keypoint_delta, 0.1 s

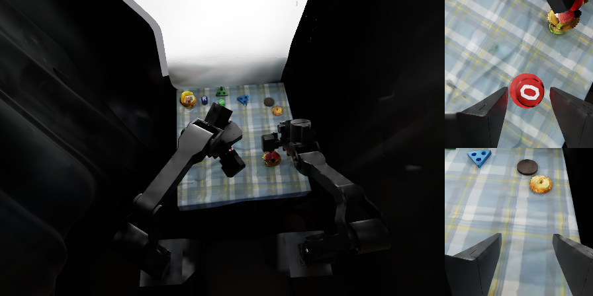R 218 804 384, -11 69 71, 99 0 15, 50. L 10 709 279, 34 91 23, 55 0 -83, 40. Camera 875, -1 93 38, 100 1 0

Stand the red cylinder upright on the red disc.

R500500500496500499504500501 L499490500498499504503499496
